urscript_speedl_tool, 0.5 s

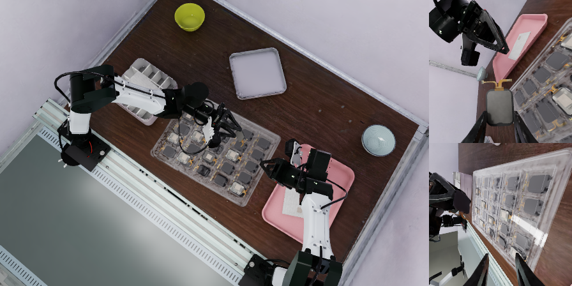R 163 1052 232, -63 63 46, 62 76 -19, 33. L 68 1043 343, 86 29 -43, -45 83 -34, 33. Camera 1175, 0 96 28, 100 0 0

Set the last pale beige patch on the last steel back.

speedl(in_tool([-0.029, 0.117, -0.064, -0.68, 0.00, -0.16]), a=5) # right
rq_move(167) # right
speedl(in_tool([-0.029, -0.005, 0.063, -0.22, -0.34, -0.56]), a=5) # left
rq_move(193) # left
